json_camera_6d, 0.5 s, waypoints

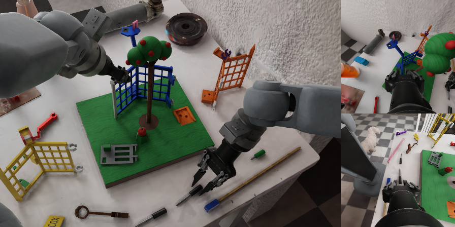R 69 192 890, -47 73 51, -60 -68 42, 28. L -117 -93 898, 28 12 95, 81 50 -30, 24. Camera 845, 8 -58 -81
{"right": {"position": [0.069, 0.192, 0.890], "rotation": [-0.648, 0.108, -0.754, -0.601, -0.680, 0.420], "gripper": 0.028}, "left": {"position": [-0.117, -0.093, 0.898], "rotation": [0.517, -0.855, -0.041, 0.811, 0.504, -0.298], "gripper": 0.024}}

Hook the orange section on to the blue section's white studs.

{"right": {"position": [0.173, 0.084, 0.839], "rotation": [-0.932, -0.156, -0.328, -0.136, -0.686, 0.714], "gripper": 0.020}, "left": {"position": [-0.117, -0.093, 0.898], "rotation": [0.517, -0.855, -0.040, 0.810, 0.504, -0.299], "gripper": 0.025}}
